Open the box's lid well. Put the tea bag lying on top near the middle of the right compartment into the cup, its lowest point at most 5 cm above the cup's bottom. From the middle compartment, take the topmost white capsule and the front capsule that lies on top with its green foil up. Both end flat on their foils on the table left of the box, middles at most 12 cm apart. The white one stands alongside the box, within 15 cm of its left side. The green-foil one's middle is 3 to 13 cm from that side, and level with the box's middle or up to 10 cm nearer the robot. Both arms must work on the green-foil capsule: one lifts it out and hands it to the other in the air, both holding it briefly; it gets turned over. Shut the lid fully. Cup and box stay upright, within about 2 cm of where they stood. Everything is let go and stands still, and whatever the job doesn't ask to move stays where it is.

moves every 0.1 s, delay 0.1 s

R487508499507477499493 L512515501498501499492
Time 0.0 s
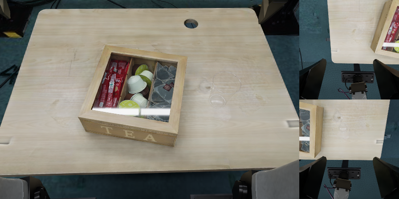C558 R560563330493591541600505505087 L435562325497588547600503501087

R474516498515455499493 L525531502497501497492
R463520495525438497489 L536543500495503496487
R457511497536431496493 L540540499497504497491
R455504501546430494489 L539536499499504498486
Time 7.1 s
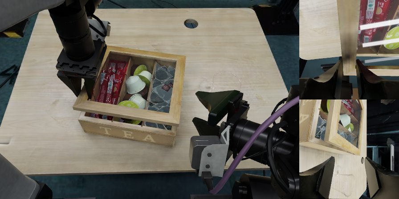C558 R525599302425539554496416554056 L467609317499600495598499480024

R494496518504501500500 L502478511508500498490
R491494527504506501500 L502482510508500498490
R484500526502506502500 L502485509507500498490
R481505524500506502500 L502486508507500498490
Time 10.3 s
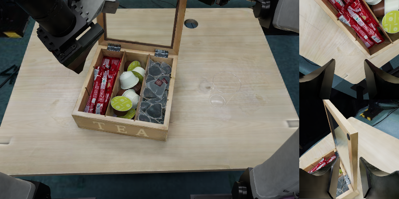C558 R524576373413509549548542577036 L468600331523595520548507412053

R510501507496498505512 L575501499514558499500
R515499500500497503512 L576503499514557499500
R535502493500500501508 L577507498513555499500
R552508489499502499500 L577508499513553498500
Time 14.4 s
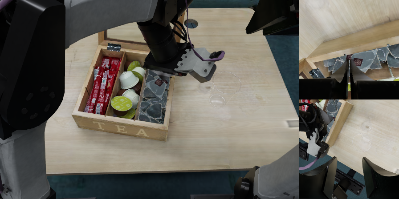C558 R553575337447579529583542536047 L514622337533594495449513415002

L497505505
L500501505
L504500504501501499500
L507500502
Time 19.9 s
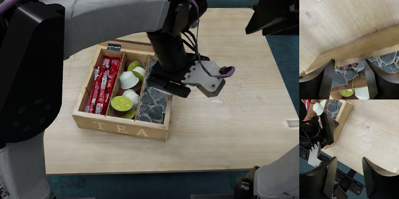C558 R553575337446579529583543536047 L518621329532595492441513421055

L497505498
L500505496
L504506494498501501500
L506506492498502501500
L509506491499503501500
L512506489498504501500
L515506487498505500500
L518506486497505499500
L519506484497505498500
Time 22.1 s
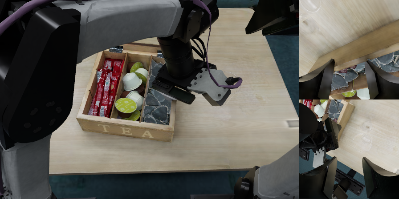C558 R553575337446579529583543536047 L520622327526596492435511425056

L515500488496502495500
L510499492497500495500
L505497496497498495500
L501495499497497495500
L497494501498496494500
L496486502499496493500
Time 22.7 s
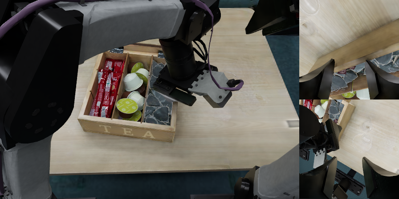C558 R553575337446579529583543536047 L521623326526596491435510425056

L496479501501496492500
L492472502504496492500
L489466504506495491500
L478465508508496492500
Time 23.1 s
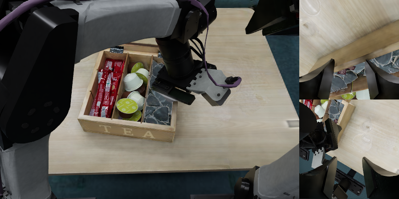C558 R553575337446579529583543536047 L520621326530595490436513424056

L469468511508497494500
L463474512508498495500
L463477512508500496500
L474481506507501496500
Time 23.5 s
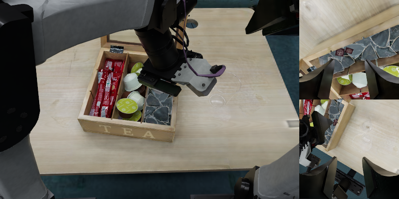C558 R553575337446579529583543536047 L510617330533594496440518422056

L486482503506501496500
L495484499505501497500
L497484499504501497500
L497484499504501497500
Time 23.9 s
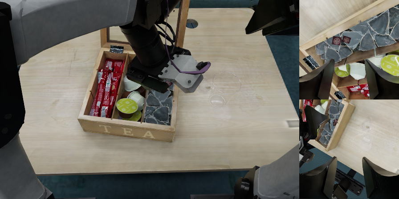C558 R553575337446579529583543536047 L507616331533594497439519423056

L498484499504500497500
L498486499503500497500
L498491499502500498500
L499497499
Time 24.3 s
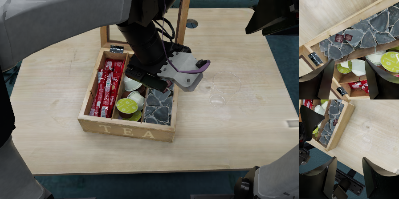C558 R553575337446579529583543536047 L507611331536593501439524424056

L499502499
L499502500
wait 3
L502502501492487499500
L505503501485475499500
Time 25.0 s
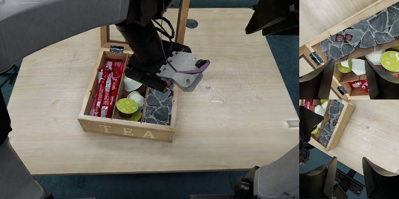C558 R553575337446579529583543536047 L507612330536593500440524424056

L508503501478464499495
L510504502473458500495
L509507499470456501495
L508508496469455502500
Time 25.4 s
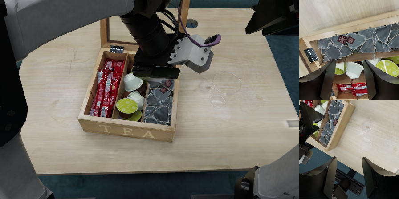C558 R553575337446579529583543536047 L510611332540592496470509405051

L506511494471461504500
L505514493474467505500
L503519494479477505500
L501523494483485506500
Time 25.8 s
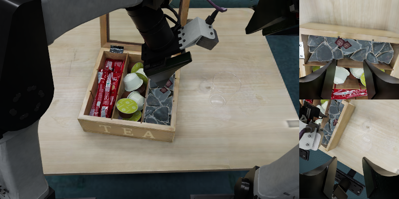C558 R553575337446579529583543536047 L512615331540591489501487401050

L500525495487491506500
L501525497489495506500
L501518498492496504500
L501511499494497503500
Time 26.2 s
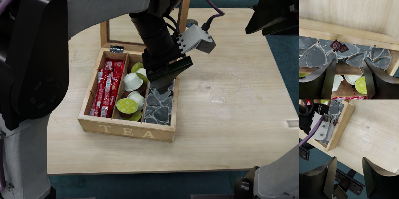C558 R553575337446579529583543536047 L512621330537591482508478403050

L501505499495498502500
L501504499496498502500
L501504499496498502500
L500505499496498502500
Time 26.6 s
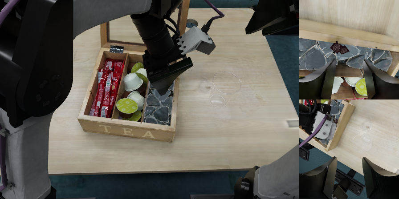C558 R553575337446579529583543536047 L512621330537591482508477403050

L500505498496498502500
L500504498497499501500
hold
hold
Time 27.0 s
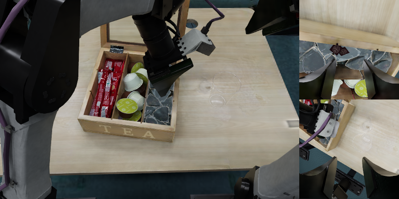C558 R553575337446579529583543536047 L512623329536591479510474404050

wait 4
L500503500500500501500
L499505500499500501500
L499507500
L499509500498500502500
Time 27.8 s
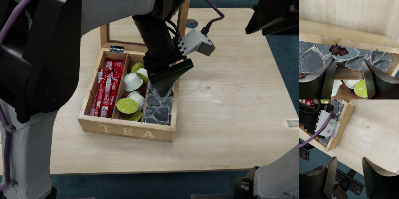C558 R553575337446579529583543536047 L512623329535591478510473404050

L500508500
L500508500
L500507500499500501500
L500507500499500501500
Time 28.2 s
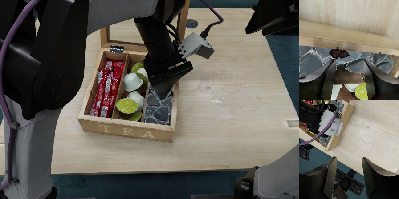C558 R553575337446579529583543536047 L512625329534591477510472405050

L500509501498500502500
L500509501
L499510500
L497510499498500503500
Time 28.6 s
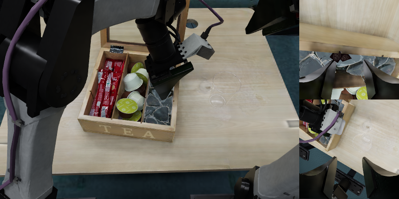C558 R553575337446579529583543536047 L513627329535591475510470405050

L500500500500500500500
hold
hold
hold
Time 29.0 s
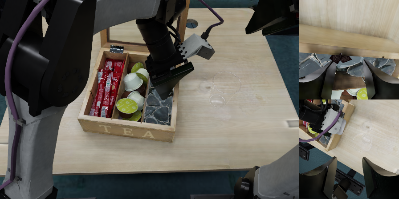C558 R553575337446579529583543536047 L513627329535590475510470405050

L499501500503500501500
L499502500505500502500
L499503500507500502504
L500500500500500500500
L500500500
hold
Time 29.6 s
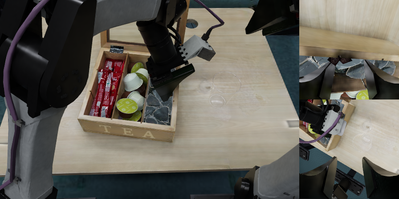C558 R553575337446579529583543536047 L514627329536590476510470405053

hold
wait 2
L500504499500500500505
L500505498500500500505
L500505496502500501500
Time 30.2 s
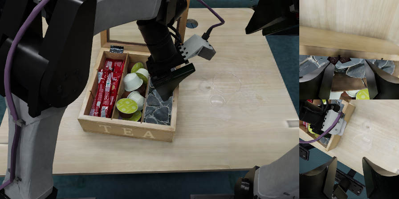C558 R553575337446579529583543536047 L514627329535590475510470405057

L499506494503500502500
L498506493504500502500
L496505493506500503500
L494502494507500504495
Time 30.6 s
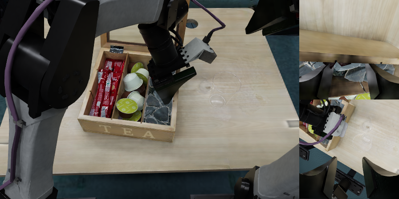C558 R553575337446579529583543536047 L515629327536590475510470405057

L493502493507499505495
L494501495506499505500
L495500497505499504500
L495500498505500503500
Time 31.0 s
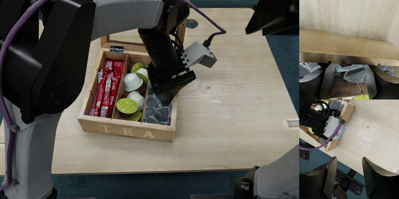C558 R553575337446579529583543536047 L514630326534591478510473404053

L495500498504500503500
L495500498504500503500
L495500498504500503500
L496499499504500503500
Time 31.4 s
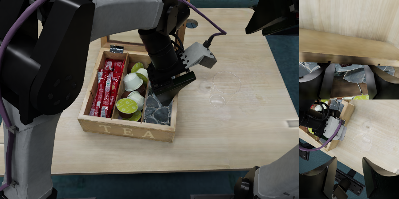C558 R553575337446579529583543536047 L514630326534592479510474404053

L497499500503499502500
L497499501
L498499502
L498498502
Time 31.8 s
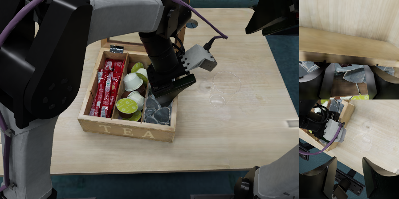C558 R553575337446579529583543536047 L513630325532593481511476403053

L499498502
L499499501
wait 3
L500501502
L500503503
L500503502500501500494
L500502502500501500494
L500502502500501500487
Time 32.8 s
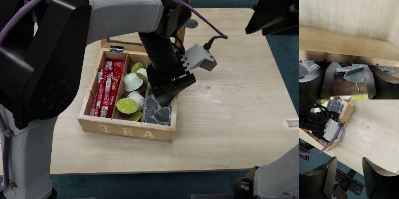C558 R553575337446579529583543536047 L513630325532593481511477403051

L501502502500501500487
L501502501500501500487
L501502501499501500494
L501502501499501500494
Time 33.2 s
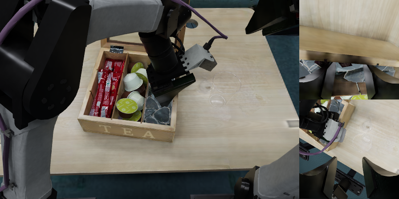C558 R553575337446579529583543536047 L513630326532593482512477403050

L501502502500501500494
L500502502500501500504
L500502502
L500502502
L500502501
L500502500
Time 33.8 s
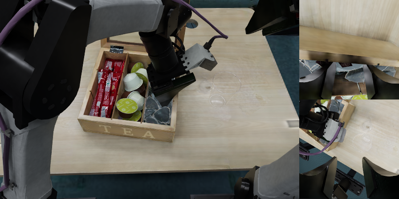C558 R553575337446579529583543536047 L513630326532593482511478403049

L500502499
L500502499
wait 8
L500499501
L501498503500499499500
L501496504
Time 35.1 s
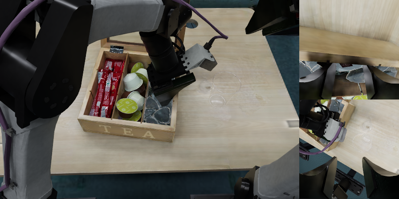C558 R553575337446579529583543536047 L513630326531593482511477403049

L502495505502499498500
L502491505503499497500
L502488505503499497500
L501484505504499496500
L501480505505499495500
L501472505507499494504
L500465505509499493500
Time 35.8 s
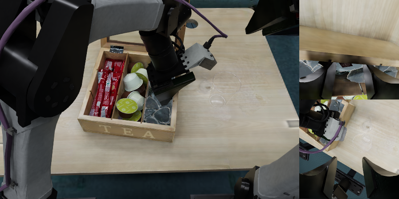C558 R553575337446579529583543536047 L513630327532593482511477403048

L500458504510499492500
L500455502511499492500
L501464499509500493500
L501475497506500495500
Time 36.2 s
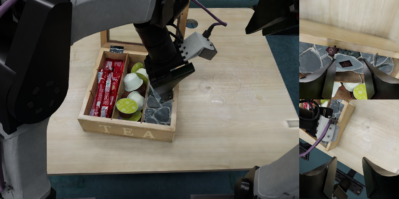C558 R553575337446579529583543536047 L513621329537592489511484402048

L501483497504500497500
L501486497503500497500
L501486498504500497500
L501486498504500497500
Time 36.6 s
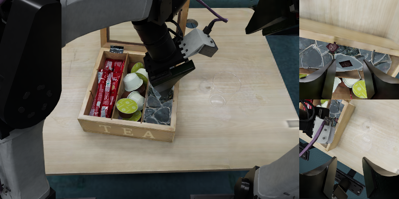C558 R553575337446579529583543536047 L513621329537592489511484402048

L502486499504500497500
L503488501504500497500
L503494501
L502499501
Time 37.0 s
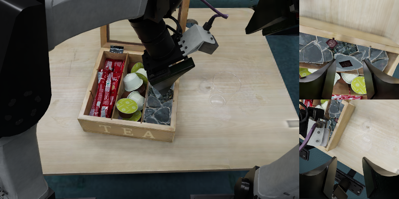C558 R553575337446579529583543536047 L512617328539592492511487401044

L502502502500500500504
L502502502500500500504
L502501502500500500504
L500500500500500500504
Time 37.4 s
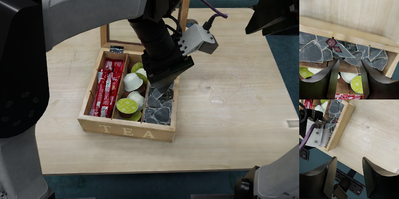C558 R553575337446579529583543536047 L512617328539592492511487401037

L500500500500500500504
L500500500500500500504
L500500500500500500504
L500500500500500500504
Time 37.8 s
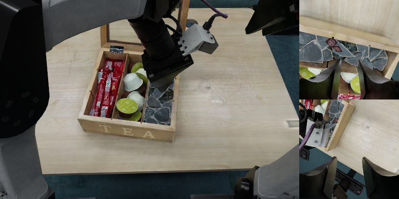C558 R553575337446579529583543536047 L512617328539592492511487401029

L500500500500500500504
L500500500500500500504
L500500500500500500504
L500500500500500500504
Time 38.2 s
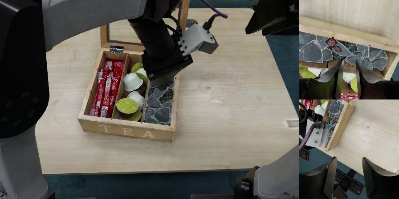C558 R553575337446579529583543536047 L512617328539592492511487401020

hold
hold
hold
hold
